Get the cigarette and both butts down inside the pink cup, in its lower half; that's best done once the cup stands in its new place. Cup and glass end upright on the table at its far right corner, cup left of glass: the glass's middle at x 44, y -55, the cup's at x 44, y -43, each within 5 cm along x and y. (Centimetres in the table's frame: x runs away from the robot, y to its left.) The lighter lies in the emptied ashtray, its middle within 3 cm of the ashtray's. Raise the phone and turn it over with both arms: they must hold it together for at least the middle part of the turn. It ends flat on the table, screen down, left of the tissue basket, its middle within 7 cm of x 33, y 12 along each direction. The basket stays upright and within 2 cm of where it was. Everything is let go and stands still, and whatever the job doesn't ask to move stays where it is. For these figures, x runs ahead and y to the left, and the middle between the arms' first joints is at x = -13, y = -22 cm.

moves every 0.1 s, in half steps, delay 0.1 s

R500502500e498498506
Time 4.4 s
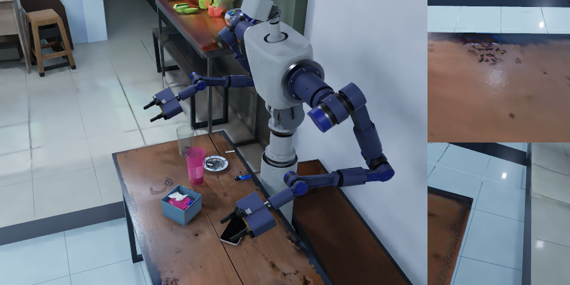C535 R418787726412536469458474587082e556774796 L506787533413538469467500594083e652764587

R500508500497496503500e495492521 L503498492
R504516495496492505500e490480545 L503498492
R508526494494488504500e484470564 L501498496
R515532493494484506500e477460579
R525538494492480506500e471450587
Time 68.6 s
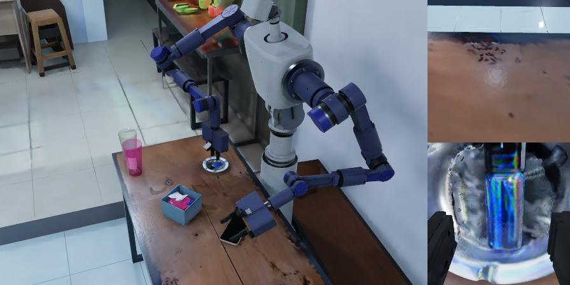C535 R499815676500600500443500582034e446733744 L506788532413538469467500594083e651764587

L498504499e499502497
L495514502500504494500e493508489
L490528505498508487500e485516476
L484538509500512483500e478522465
L480548516499520478500e471528456
L478554526499526474500e464530447
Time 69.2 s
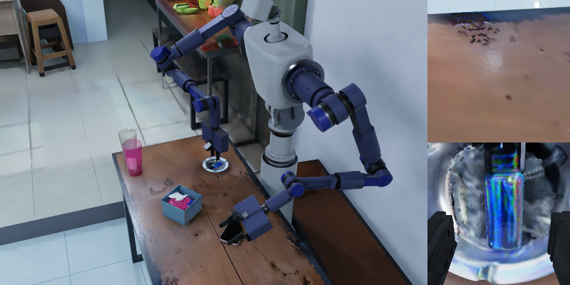C535 R499815676500600500443500582034e446733744 L504795534415548476475504597083e648767581

L479556535497534471500e458532439
L482554547498542470500e454530433
L489548555498548470500e449528429
L498538561497554471500e447524428
L508530562497560473500e445518428
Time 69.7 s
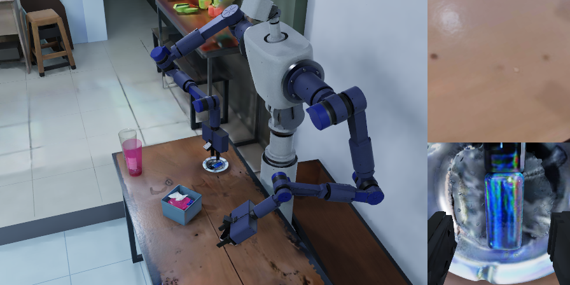C535 R499815676500600500443500582034e446733744 L501809546428569504515509598083e637775565

L517518561495564477500e446514430
L525508555496564482500e447508433
L533500550497562484500e452504437
L537492540498558487500e457500442
L536488530499552491500e462498451
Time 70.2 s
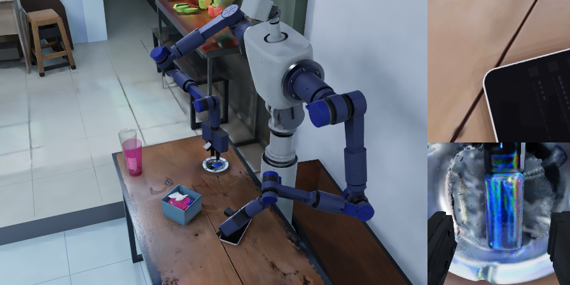C535 R499815676500600500443500582034e446733744 L508813562455581537569505573083e624777548

L533486520500544494500e469496462
L527488514501532496500e478496471
L515492505501518498500e489498483
L506498500501506498500e494500494
hold
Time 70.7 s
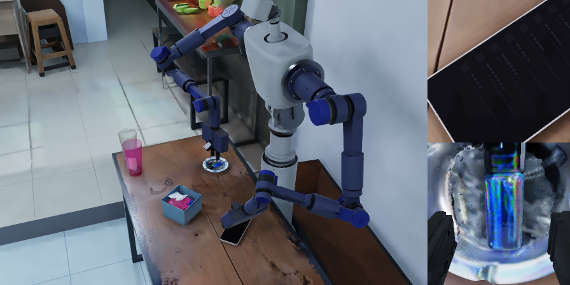C535 R499815676500600500443500582034e446733744 L515810566472583548587501549083e618777540

hold
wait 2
L500504506500504500500e496502501
L500514517501518498500e480502495
L504524531503534497500e462504489
L505528540506546496500e447504483
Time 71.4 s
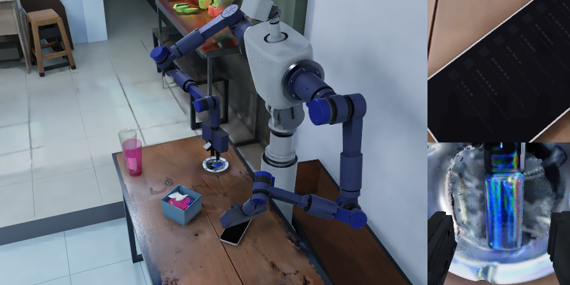C535 R499815676500600500443500582034e446733744 L515812569478583551592500540083e614777539

L506528542508554496500e433504481
L508524539511558498500e426500480
L511518534513560498500e423498479
L510510525515558499500e421494478
L507502515515554499500e424490480
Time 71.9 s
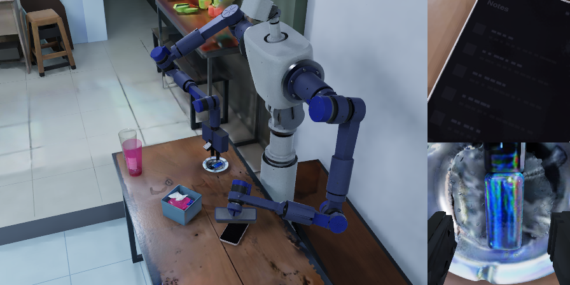C535 R499815676500600500443500582034e446733744 L519819579510577563599497488083e598778534

L506498508515544499500e436488482
L503494503513532500500e453490488
L503496499506518500500e473494493
L500498500503506499500e489498496
hold
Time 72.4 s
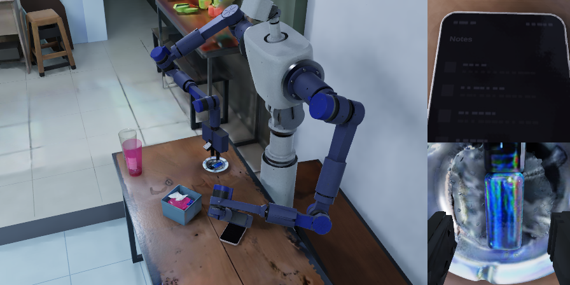C535 R499815676500600500443500582034e446733744 L520819581530571564591500458083e585776531

hold
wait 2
L499502497
L499506496500502500500
L498506493
L498506493
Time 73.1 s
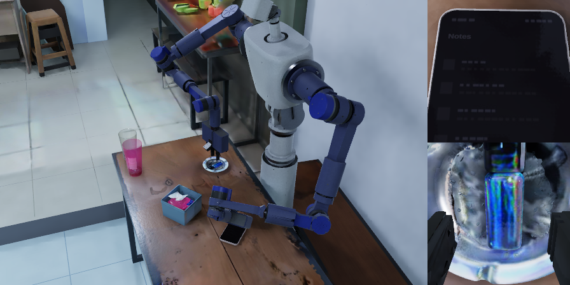C535 R499815676500600500443500582034e446733744 L520819580531570564590500457083e584775530

L498506495
L498506495
L498506495499502502500
L499506496
L498506495
